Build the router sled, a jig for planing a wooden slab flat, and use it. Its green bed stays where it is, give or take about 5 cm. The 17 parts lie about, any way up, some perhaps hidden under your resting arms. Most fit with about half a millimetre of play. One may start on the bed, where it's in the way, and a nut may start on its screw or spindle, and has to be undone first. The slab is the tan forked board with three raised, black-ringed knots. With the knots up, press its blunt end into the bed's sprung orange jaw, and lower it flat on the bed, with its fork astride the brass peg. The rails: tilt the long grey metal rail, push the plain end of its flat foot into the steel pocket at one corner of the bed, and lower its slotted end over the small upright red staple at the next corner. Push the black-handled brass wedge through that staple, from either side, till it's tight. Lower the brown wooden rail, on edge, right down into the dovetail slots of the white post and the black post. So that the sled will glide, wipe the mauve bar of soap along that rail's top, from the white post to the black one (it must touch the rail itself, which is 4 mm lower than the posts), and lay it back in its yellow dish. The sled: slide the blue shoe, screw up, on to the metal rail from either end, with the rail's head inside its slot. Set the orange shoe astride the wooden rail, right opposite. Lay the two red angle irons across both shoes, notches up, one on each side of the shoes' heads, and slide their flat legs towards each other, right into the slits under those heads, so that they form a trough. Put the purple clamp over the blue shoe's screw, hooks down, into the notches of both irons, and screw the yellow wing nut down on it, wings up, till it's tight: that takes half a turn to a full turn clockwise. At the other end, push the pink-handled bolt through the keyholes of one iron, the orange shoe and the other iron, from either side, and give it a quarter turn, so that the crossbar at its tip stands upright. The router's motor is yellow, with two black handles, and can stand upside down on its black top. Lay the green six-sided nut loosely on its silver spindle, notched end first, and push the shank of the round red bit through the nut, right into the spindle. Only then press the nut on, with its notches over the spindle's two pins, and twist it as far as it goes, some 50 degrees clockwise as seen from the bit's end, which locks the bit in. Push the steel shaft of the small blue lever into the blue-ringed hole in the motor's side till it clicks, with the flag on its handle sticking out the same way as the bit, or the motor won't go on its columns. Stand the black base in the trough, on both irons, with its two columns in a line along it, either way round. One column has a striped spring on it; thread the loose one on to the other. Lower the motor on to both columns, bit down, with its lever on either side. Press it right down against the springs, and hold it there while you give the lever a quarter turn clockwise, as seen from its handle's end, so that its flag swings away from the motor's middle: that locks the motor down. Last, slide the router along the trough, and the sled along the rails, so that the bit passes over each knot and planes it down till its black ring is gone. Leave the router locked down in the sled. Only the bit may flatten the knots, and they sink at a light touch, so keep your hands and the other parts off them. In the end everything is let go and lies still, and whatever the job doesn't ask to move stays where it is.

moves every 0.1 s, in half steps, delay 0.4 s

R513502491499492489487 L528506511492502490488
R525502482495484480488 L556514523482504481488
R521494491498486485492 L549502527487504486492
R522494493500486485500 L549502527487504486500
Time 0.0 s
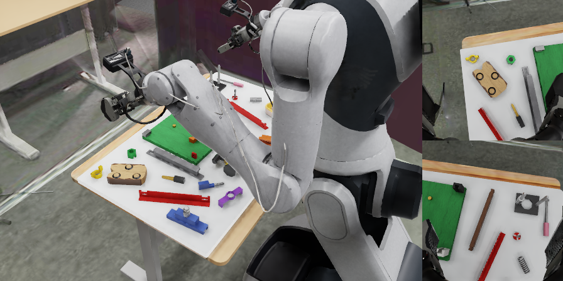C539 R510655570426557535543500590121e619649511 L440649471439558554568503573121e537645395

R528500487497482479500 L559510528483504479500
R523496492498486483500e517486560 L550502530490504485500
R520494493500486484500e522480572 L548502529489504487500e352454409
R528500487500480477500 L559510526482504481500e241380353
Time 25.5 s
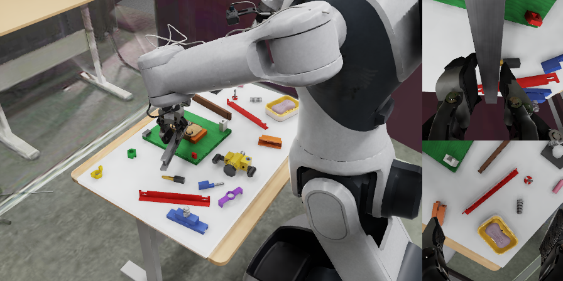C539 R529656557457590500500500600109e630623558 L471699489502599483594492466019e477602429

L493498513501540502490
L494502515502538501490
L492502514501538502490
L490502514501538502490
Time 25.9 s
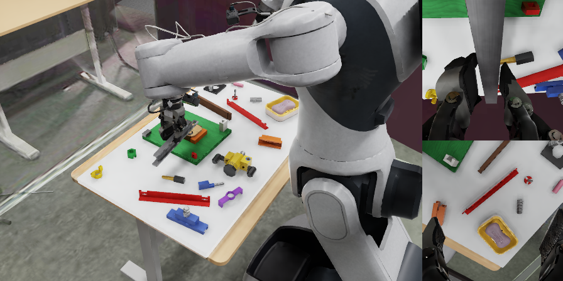C539 R529656557457590500500500600109e630623558 L470698490498599486580493441019e476599429

L493500513501538502490
L493500513501538502490
L494502515502540501490e499474520
L494502515502540501490e500468525
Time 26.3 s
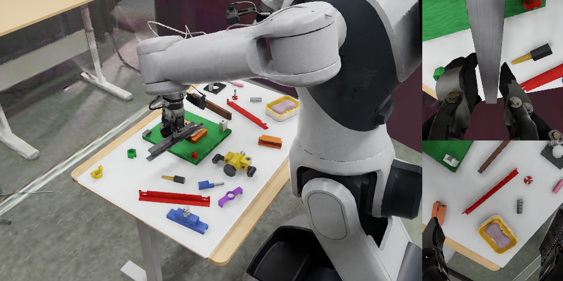C539 R529656557457590500500500600109e630623558 L470699493494599488560494420019e476598431

L484498512499540504490
L485500510499538504490
L490502514501538502490
L491502512501538502490e503464528
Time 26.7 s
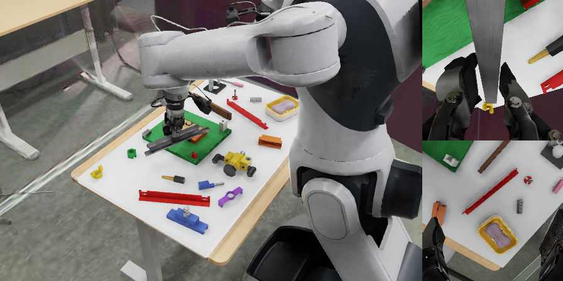C539 R529656557457590500500500600109e630623558 L470700496492599492535496407019e476596433

L491500512501538502490e505456535
L482498512500540506490
L485500510501540504490
L489500512501538502490
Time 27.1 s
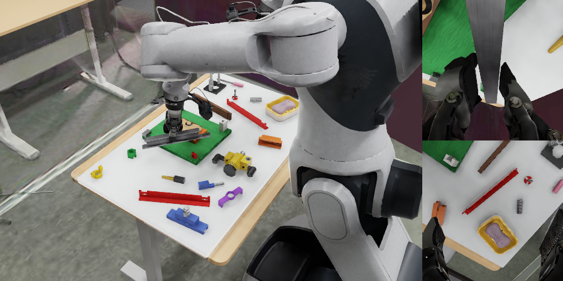C539 R529656557457590500500500600109e630623558 L469702498490599496508497400019e476592437

L486500513501538504490e514468533
L486502513501538504490e516472533
L485502510499538504490
L486500507499522504490
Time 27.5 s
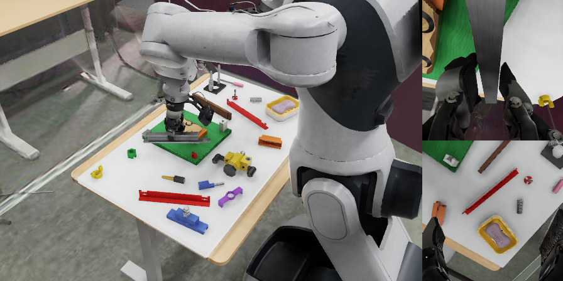C539 R529656557457590500500500600109e630623558 L468703501488599500479498402019e478586442

L489500510501520504490
L491504512501526502490
L489504510501524502490
L490500506501512502490
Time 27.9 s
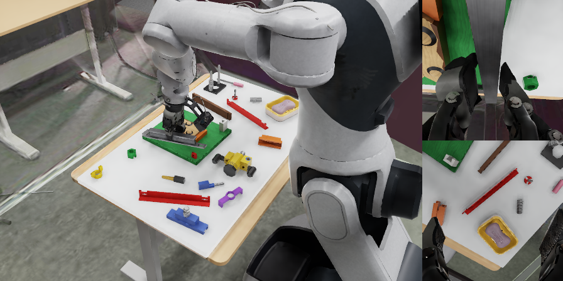C539 R529656557457590500500500600109e630623558 L468704503488599504455498411019e480582447

L493496502
L493496504
L495496505
L495496503
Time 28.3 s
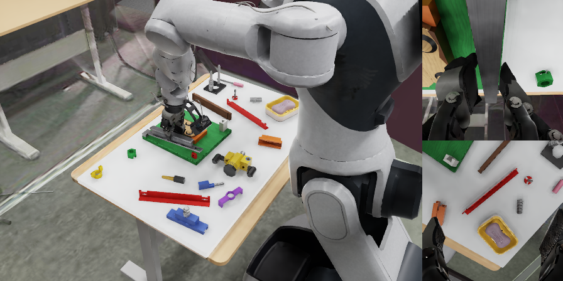C539 R529656557457590500500500600109e630623558 L467705504489599506442499419019e481582449

L495496503
L495496503
L495496503
L495496503
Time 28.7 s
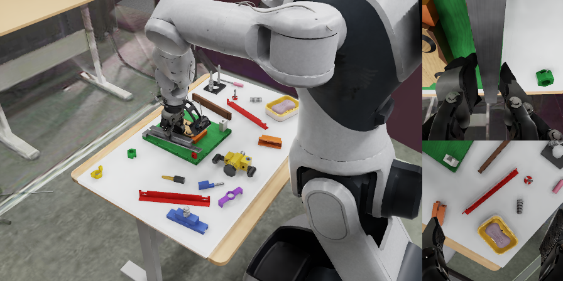C539 R529656557457590500500500600109e630623558 L467705504488599507441499419019e482582449

L495496503
L495496503
L496498501
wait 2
L498506499
L500510500
L502512501
L504514501
L502516501502500501490
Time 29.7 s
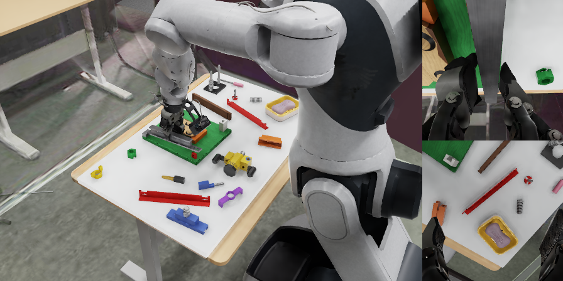C539 R529656557457590500500500600109e630623558 L466705505488599507441498419019e482582449

L501514498
L501508498
L501504498
hold
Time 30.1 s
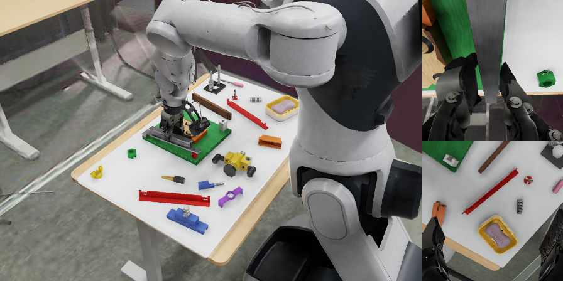C539 R529656557457590500500500600109e630623558 L466707505488599507441499419019e482583449

hold
hold
L501504498
L501504498
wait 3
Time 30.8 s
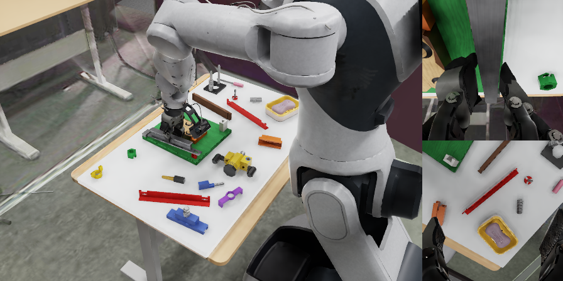C539 R529656557457590500500500600109e630623558 L466708505487599508441499419019e482585449

L495502503
L492502506
L492500506
L492500506
L492500506
L492502506
